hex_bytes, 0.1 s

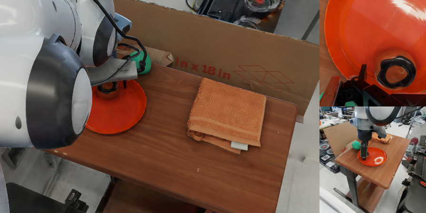R -138 856 647, 0 100 0, -99 0 -16, 89. Camera 874, 0 82 57, 100 0 0

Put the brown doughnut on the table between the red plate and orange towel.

7F37FF8127FC80280C0BE
